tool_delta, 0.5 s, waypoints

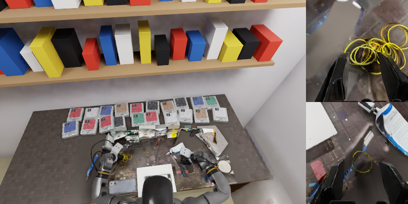R 183 1037 382, -51 83 22, 40 1 92, 44. L -221 1059 416, 31 83 46, 83 -1 -55, 34. Camera 1079, 0 77 64, 100 0 0

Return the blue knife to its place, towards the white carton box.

R493501514521500469500 L503499494500500500512
